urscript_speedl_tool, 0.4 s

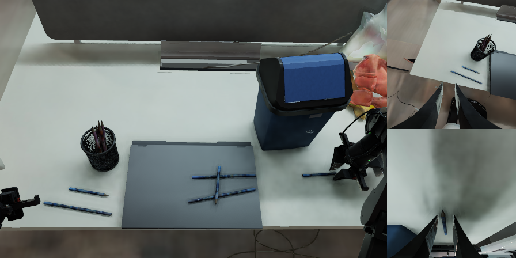R 428 842 439, -26 97 -3, 6 -1 -100, 27. L -362 652 276, -13 73 67, 98 -2 21, 24. Camera 856, 2 82 57, 100 -3 0

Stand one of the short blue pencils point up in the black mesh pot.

speedl(in_tool([-0.007, 0.004, -0.015, -0.01, -0.01, 0.00]), a=5) # right
rq_move(175) # right
speedl(in_tool([0.000, 0.000, 0.000, 0.00, 0.00, 0.00]), a=5) # left
rq_move(184) # left
